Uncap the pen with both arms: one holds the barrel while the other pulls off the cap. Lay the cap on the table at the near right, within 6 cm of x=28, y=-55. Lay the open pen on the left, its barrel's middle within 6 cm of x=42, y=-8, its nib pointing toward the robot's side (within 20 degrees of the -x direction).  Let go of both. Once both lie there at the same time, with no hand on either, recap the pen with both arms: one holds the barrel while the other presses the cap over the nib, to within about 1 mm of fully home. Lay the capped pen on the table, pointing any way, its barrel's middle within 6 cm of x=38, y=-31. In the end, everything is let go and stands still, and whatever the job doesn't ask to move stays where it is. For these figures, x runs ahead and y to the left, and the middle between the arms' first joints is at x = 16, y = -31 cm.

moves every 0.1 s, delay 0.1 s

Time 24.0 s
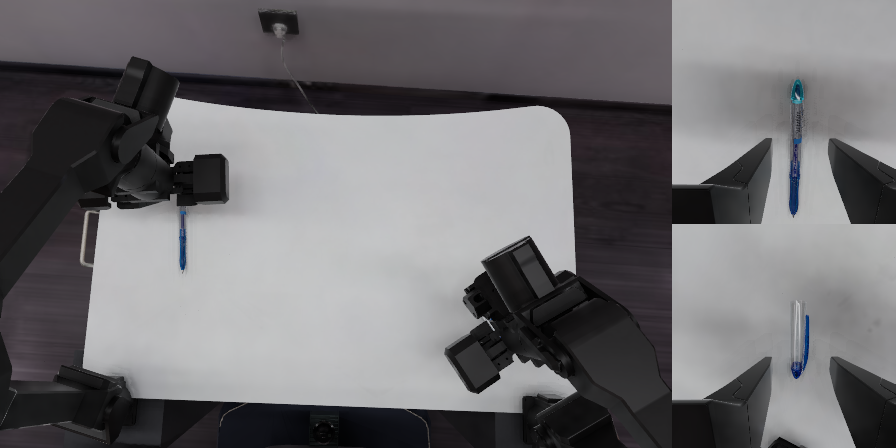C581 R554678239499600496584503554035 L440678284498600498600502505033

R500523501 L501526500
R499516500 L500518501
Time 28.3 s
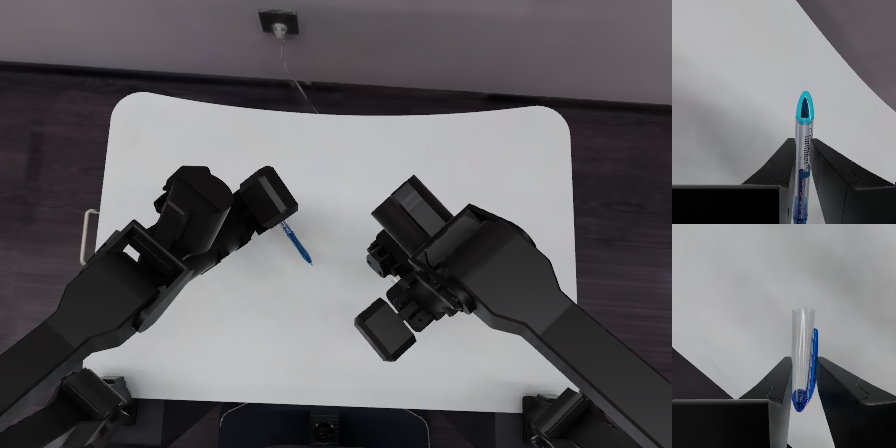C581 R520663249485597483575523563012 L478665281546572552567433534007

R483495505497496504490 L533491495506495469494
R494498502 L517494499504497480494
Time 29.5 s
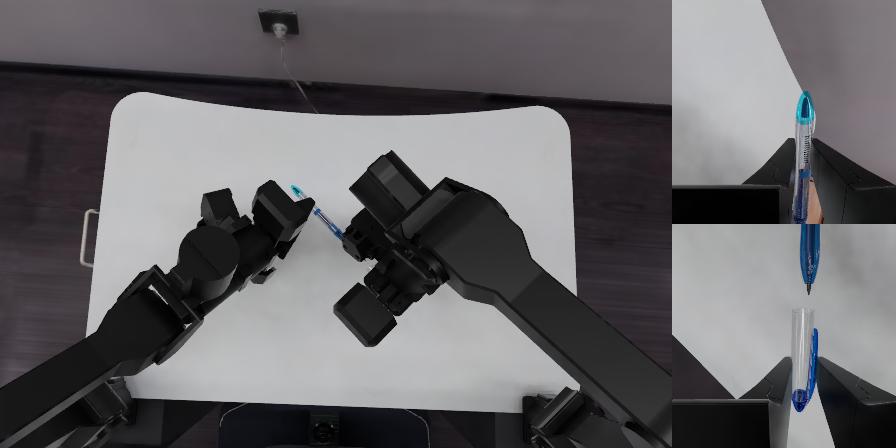C581 R514662252481596479570528566012 L490662280564546562534411531007

R486499514
R484498516
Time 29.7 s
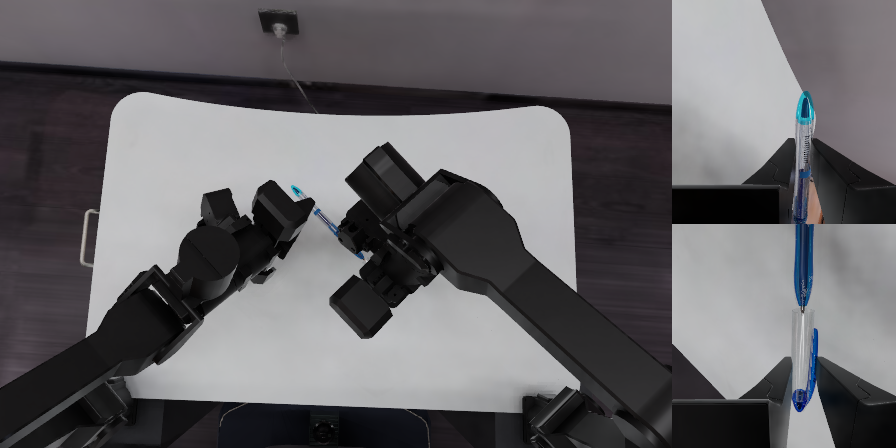C581 R512662255481596480569528567012 L490662280564546562534411531007

R484498516
R488499512
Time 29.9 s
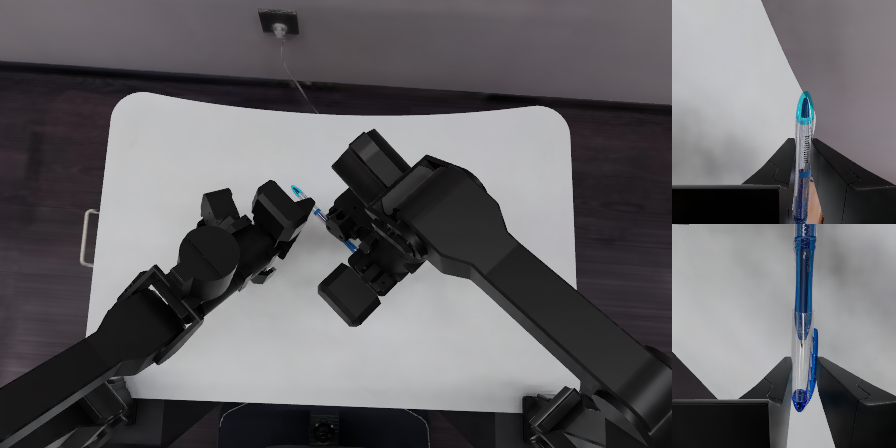C581 R509662258481596480569528567012 L490662280564546562534411531007

R492500508
R497500504
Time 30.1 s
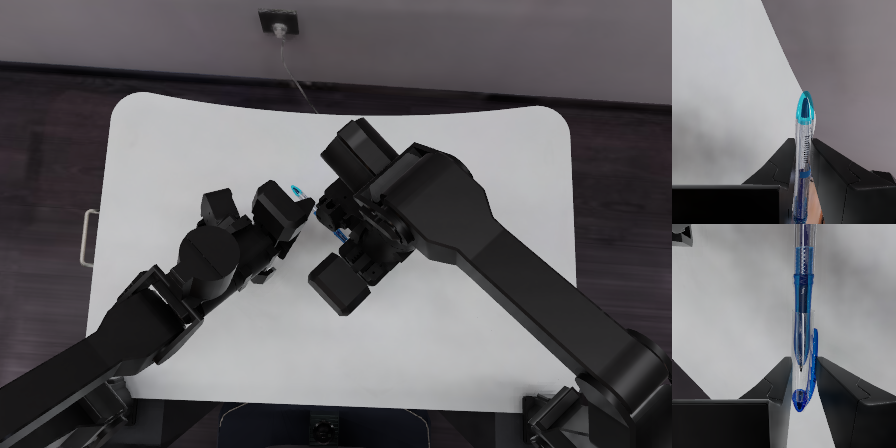C581 R506662261481596480569528567012 L490662280564546562534411531007

hold
hold
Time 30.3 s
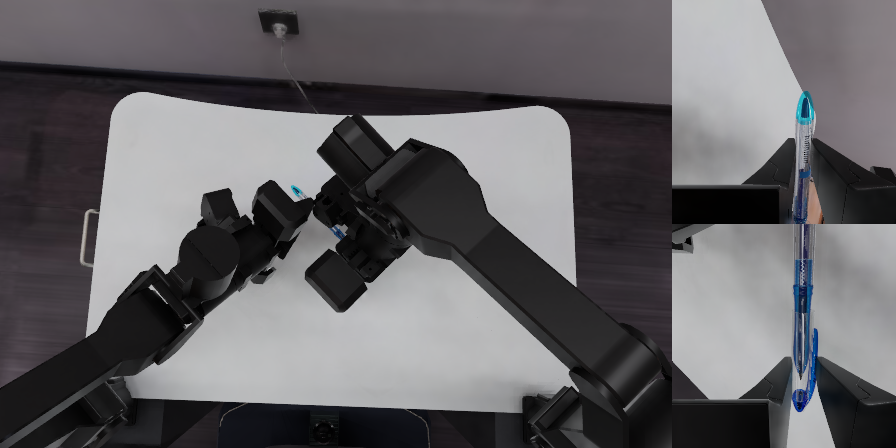C581 R506662261481596480569528567012 L490662280564546562534411531007

hold
R499500500
R499501499
R499501500
R499501501
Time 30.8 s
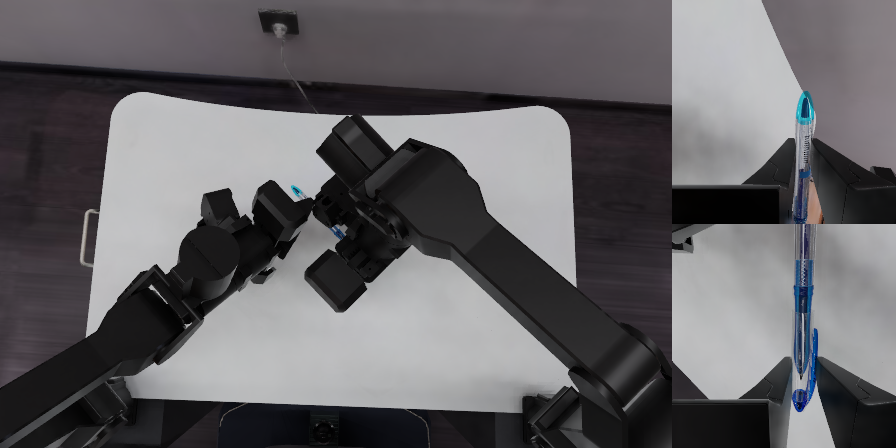C581 R506662261481596480569528567012 L490662280564546562534411531007

R497501503
R495500505
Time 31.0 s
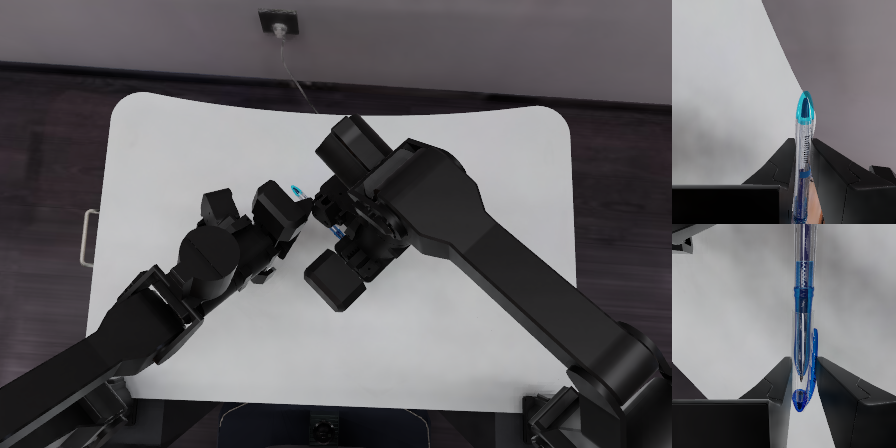C581 R505662262481596480569528567012 L490662280564546562534411531007

R494499506
R494499506
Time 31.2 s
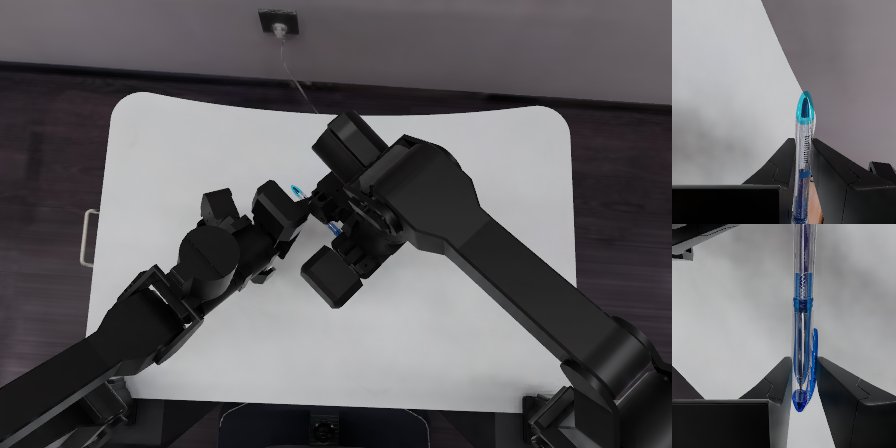C581 R504662263481596480569528567012 L490662280564546562534411531007

R494499506
R493499507
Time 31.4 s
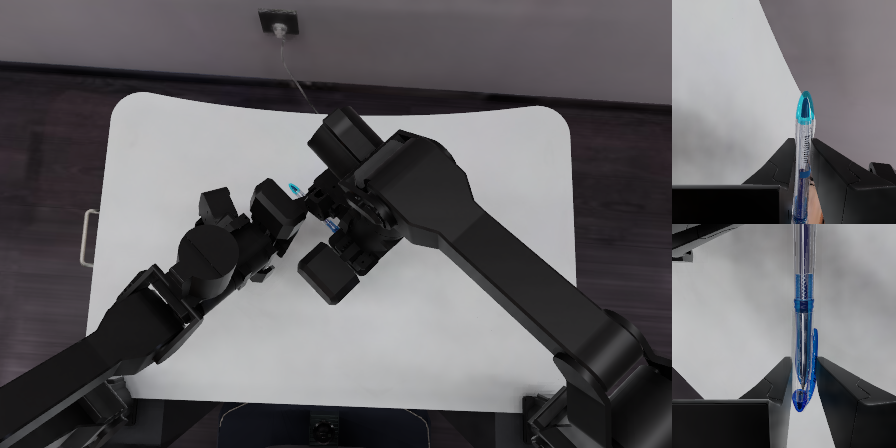C581 R504663263482596479569528567012 L489662281562546563534411531007

R492499507
R492499507 L501500498
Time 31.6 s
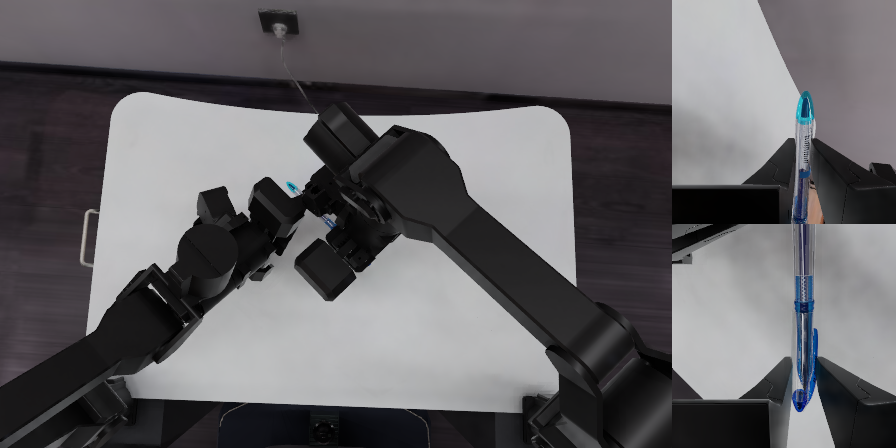C581 R503663264482596478569528566012 L488662281561546564534411531007

R494498506 L502500498
R496498504 L502500498
